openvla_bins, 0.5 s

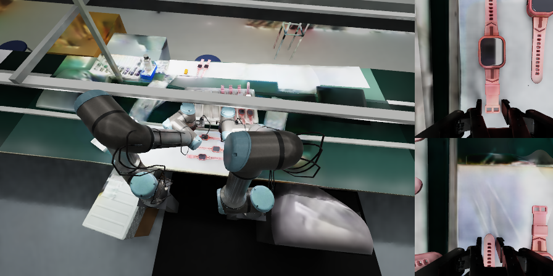R 102 3 1183, -2 46 89, -9 88 -46, 28. L -108 -16 1188, -2 47 88, -9 88 -47, 36. Camera 1058, 2 -47 -88

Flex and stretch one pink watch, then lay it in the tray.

128 127 125 128 128 128 81 127 127 126 128 128 128 105
